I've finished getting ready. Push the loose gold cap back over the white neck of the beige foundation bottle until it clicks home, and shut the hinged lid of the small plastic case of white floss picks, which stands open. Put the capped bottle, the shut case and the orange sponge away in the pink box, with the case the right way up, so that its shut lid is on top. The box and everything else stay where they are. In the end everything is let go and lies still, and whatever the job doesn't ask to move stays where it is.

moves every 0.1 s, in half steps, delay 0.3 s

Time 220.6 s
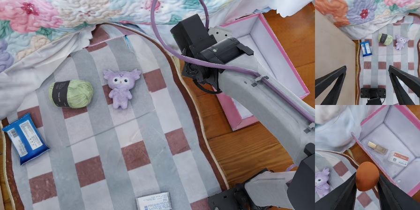C570 R540662336522587543592496460038 L417621277484588544594500534090

R602516591508522504490
R578548574507514502490
R554574562508508504490
R521592539508500504490
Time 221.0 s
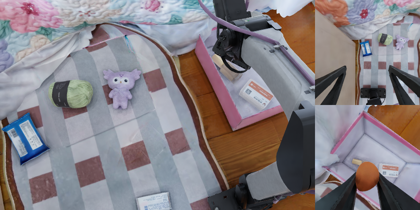C570 R564667351533587536580495440038 L417621277484588544594500534090

R500604523508496504490
R491592514508494504490
R489574516511494504490
R490546520512496503490
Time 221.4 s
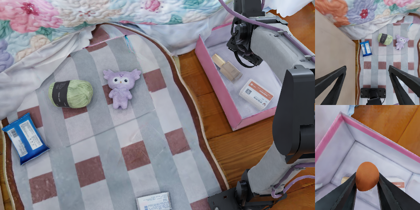C570 R570682355534588534577494437038 L417621277484588544594500534090

R490532520512496503490
R489524516510496503490
R492520509507496502490
R491514504504496502490
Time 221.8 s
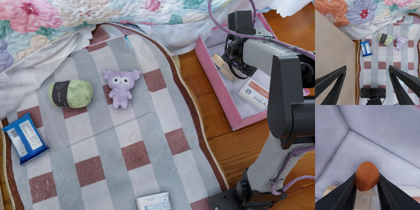C570 R570694356534587536578496437038 L417621277484588544594500534090

R491506502
R492502499
R494500495
R494502495
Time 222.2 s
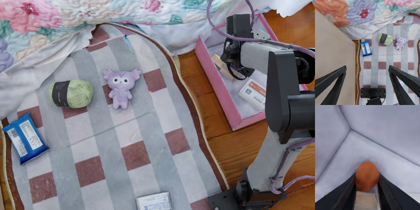C570 R570696357534586538578498437038 L417621277484588544594500534090

R494502495
R492502493
R492502493
R492502493
R494502495
R492502493
R492502493
R492502493
R494500495500496503532
R494502495500496503532
R494500495500496503521
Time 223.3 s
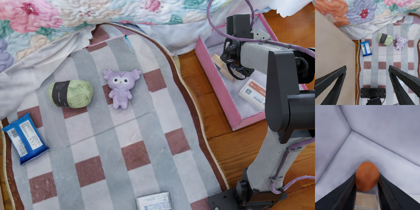C570 R570696358534586538578498437038 L417621277484588544594500534090

R494500495
R492498496
R493496498
R493496498
